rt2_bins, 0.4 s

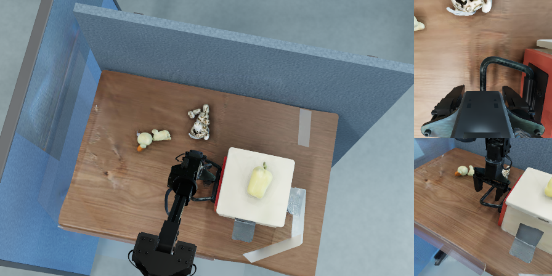R 343 7 37, 2 1 -100, 2 -100 -1, 50. Camera 100 -92 1372, 25 7 -97, 26 -97 0

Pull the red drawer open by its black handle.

0 128 129 127 127 129 127 255
